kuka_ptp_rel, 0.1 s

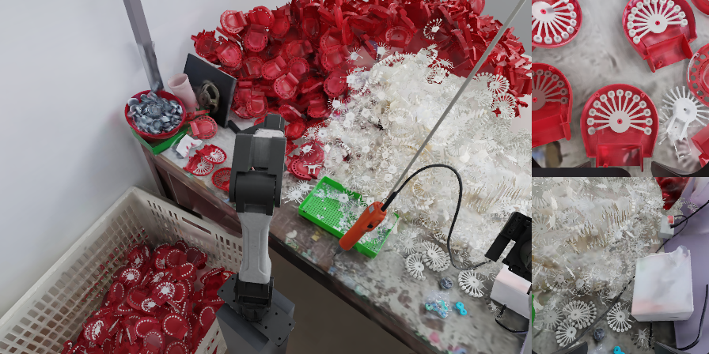R joints 1 74 71 -41 -1 -1, 340 -196 658, 72 2 -69, 3 -100 0, 74. L joints 32 106 67 -29 -16 -34, 313 421 462, 17 42 -89, 93 -36 1, 66. Camera -202 7 1302, 49 39 -78, 62 -78 0

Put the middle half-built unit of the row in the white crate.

L: PTP_REL {A1 0.00, A2 -0.05, A3 -0.02, A4 0.01, A5 0.01, A6 0.01}
L: GRIP(67.9)
